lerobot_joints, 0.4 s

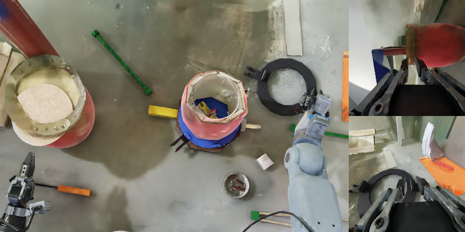R joints -60 76 16 59 25 3 13, 568 -322 69, 85 -18 -50, -20 -98 1, 32. L joints 113 -55 -22 -73 54 -3 -69, 198 428 220, 100 0 0, 0 0 -100, 18. Camera 133 39 1247, 23 4 -97, 18 -98 0
{"right_j1.pos": -59.7, "right_j2.pos": 76.1, "right_j3.pos": 16.1, "right_j4.pos": 58.9, "right_j5.pos": 24.7, "right_j6.pos": 2.7, "right_j7.pos": 13.4, "right_grip.pos": 31, "left_j1.pos": 112.6, "left_j2.pos": -55.2, "left_j3.pos": -22.5, "left_j4.pos": -73.0, "left_j5.pos": 54.5, "left_j6.pos": -3.3, "left_j7.pos": -68.9, "left_grip.pos": 18}

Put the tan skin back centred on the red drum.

{"right_j1.pos": -59.0, "right_j2.pos": 75.9, "right_j3.pos": 15.4, "right_j4.pos": 57.2, "right_j5.pos": 26.1, "right_j6.pos": 3.9, "right_j7.pos": 13.3, "right_grip.pos": 32, "left_j1.pos": 112.6, "left_j2.pos": -55.2, "left_j3.pos": -22.5, "left_j4.pos": -73.0, "left_j5.pos": 54.5, "left_j6.pos": -3.3, "left_j7.pos": -68.9, "left_grip.pos": 17}
